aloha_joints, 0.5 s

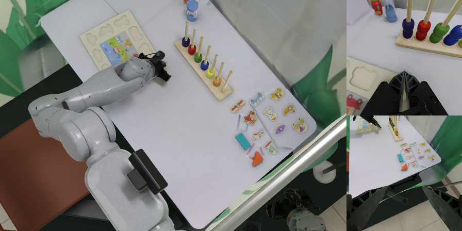R joints 37 -20 -68 -102 60 10 37, 387 -242 181, 21 53 -82, 93 -37 0, 78. L joints 112 -51 -91 -100 -56 38 23, 378 390 11, 58 14 -80, 23 -97 0, 0. Camera 15 -169 1780, 15 21 -97, 81 -59 0
[1.948, -0.897, -1.597, -1.750, -0.974, 0.660, 0.400, 0.00, 0.647, -0.341, -1.181, -1.788, 1.049, 0.168, 0.646, 0.99]

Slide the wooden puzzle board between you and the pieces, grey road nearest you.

[2.140, -0.858, -1.685, -1.842, -0.983, 0.630, 0.345, 0.00, 0.647, -0.341, -1.181, -1.788, 1.049, 0.168, 0.646, 1.00]
